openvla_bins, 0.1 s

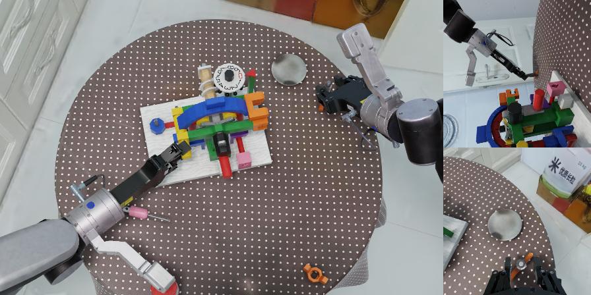R 198 -109 1110, -36 -35 86, 86 -48 17, 32. L -66 7 1003, 75 -57 33, -15 34 93, 16. Camera 1075, 0 -32 -95

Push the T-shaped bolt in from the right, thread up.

127 128 128 128 128 129 0 128 128 128 128 128 128 0
